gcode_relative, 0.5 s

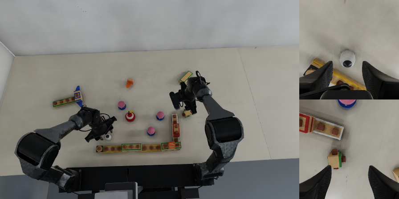R 329 -250 99, 5 2 -100, 97 26 5, 62. L 199 154 52, -12 -10 -99, 61 -79 0, 49. Camera -40 -48 1013, 40 -3 -92, -5 -100 1

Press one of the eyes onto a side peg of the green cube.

T1 G91 G1 X-9.8 Y-7.1 Z-36.7 A-0.1 B0.9 C0.7 S62.8
T2 G91 G1 X1.3 Y-0.2 Z-0.1 A0.0 B0.0 C0.0 S49.9
